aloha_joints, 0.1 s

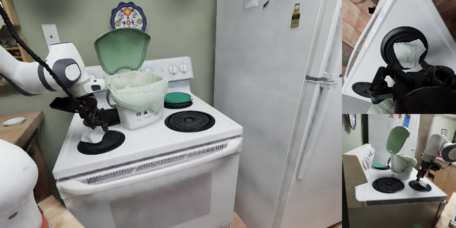R joints 9 -21 27 -156 4 145 26, 359 227 43, 17 -1 -98, -11 99 -3, 87. Camera 7 -445 396, 71 57 -40, 61 -79 -6
[0.160, -0.373, 0.470, -2.716, 0.065, 2.535, 0.446, 1.00]

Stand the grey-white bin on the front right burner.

[0.200, -0.504, 0.400, -2.619, 0.114, 2.292, 0.413, 1.00]
